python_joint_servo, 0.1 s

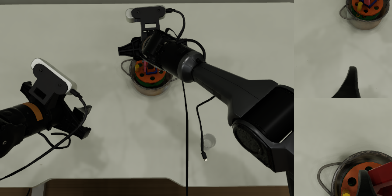R joints 42 126 -93 -30 36 53, 436 1 159, 53 10 -84, 17 -99 -1, 46. L joints -30 63 -32 -5 21 10, 244 156 247, 53 -39 -75, -59 -81 0, 58. Camera 6 -3 885, 37 1 -93, 3 -100 0
right.servo_j([0.734, 2.196, -1.626, -0.524, 0.626, 0.922])
right.gripper.move(0.046)
left.servo_j([-0.518, 1.094, -0.558, -0.094, 0.371, 0.178])
left.gripper.move(0.058)

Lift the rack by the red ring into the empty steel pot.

right.servo_j([0.724, 2.217, -1.671, -0.467, 0.663, 0.859])
right.gripper.move(0.043)
left.gripper.move(0.059)
